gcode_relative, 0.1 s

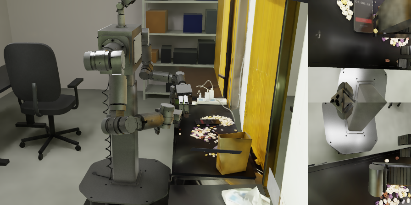R 257 -107 90, -27 11 -96, -61 -79 8, 124, tips -60 -28 152, -100 -166 147, -81 -193 141, -6 -90 64. L 318 185 97, -23 8 -97, 57 -79 -20, 123, tips -62 50 146, -92 188 127, -72 216 121, -11 105 31. Base. Camera 395 -1788 856, -11 93 -34, 99 12 0

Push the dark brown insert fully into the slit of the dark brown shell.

T1 G91 G1 X0.5 Y-0.9 Z0.4 A0.0 B-0.1 C-0.1 S124.0
T2 G91 G1 X-0.1 Y0.9 Z0.6 A0.0 B0.0 C0.0 S124.0
